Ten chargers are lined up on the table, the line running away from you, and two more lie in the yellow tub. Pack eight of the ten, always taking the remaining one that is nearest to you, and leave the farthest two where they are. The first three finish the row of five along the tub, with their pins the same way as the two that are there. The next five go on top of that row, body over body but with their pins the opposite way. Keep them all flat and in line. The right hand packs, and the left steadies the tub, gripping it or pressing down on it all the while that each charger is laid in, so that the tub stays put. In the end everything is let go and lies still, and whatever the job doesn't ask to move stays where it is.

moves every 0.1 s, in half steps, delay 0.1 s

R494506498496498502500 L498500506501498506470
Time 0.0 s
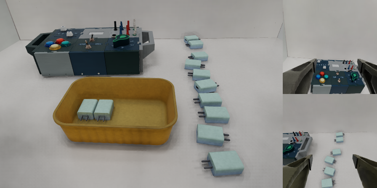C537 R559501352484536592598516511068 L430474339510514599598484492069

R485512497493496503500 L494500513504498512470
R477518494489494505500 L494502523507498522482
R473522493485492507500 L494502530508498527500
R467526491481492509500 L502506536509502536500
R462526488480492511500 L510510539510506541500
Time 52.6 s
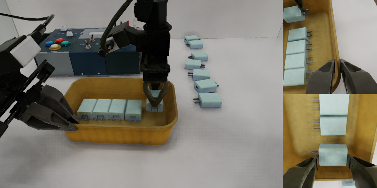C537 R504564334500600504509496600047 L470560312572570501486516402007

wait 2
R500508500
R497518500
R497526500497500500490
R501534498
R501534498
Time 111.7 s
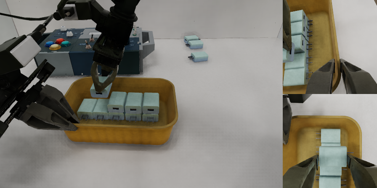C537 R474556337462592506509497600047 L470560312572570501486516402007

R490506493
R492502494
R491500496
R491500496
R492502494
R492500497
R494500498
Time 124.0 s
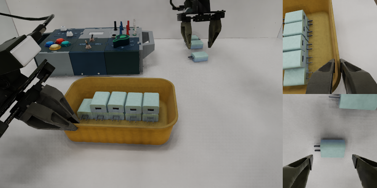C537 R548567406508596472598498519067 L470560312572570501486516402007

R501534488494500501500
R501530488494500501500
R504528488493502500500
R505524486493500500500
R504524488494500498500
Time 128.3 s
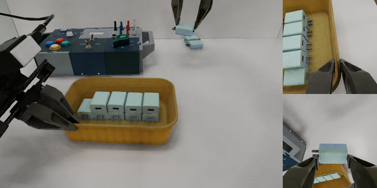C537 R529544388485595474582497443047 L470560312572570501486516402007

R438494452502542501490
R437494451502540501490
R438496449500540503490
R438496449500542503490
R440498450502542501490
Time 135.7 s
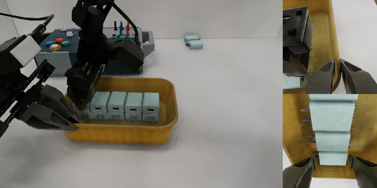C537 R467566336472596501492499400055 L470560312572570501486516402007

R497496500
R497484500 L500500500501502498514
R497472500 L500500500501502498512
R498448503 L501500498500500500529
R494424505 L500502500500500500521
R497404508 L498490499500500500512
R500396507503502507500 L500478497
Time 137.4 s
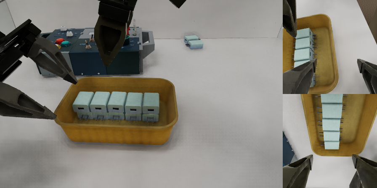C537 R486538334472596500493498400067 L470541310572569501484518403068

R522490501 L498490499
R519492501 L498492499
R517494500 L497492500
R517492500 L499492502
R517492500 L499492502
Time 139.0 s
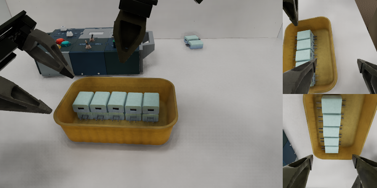C537 R491537334472596501492499400067 L470538309572569501485517403068

hold
hold
hold
hold
hold
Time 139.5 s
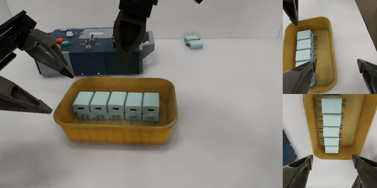C537 R491537334472596501492499400067 L470538309572569501485517403068

hold
hold
hold
hold
hold
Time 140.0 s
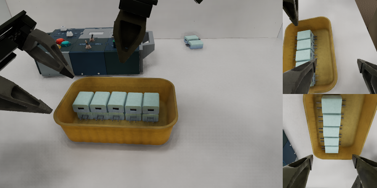C537 R491537334472596501492499400067 L470538309572569501485517403068

done
